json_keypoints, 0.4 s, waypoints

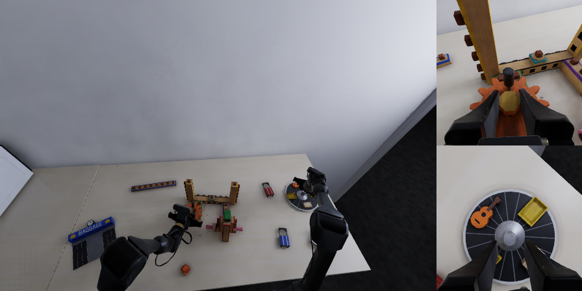R 466 -512 85, 29 -24 -93, -65 -76 -1, 34. L 365 108 81, 81 -28 -51, -32 -95 1, 28. Camera -40 7 971, 69 -4 -72, -3 -100 2
{"right": {"points": [431.3, -483.5, 196.3, 483.4, -491.4, 85.2, 448.0, -532.3, 84.7]}, "left": {"points": [267.7, 141.3, 142.1, 357.6, 85.1, 81.0, 372.8, 130.5, 80.3]}}

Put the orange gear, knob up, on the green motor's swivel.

{"right": {"points": [431.3, -483.5, 196.5, 483.6, -491.3, 85.4, 448.0, -532.4, 84.8]}, "left": {"points": [270.1, 141.0, 139.0, 363.1, 90.8, 79.7, 374.1, 123.4, 79.2]}}
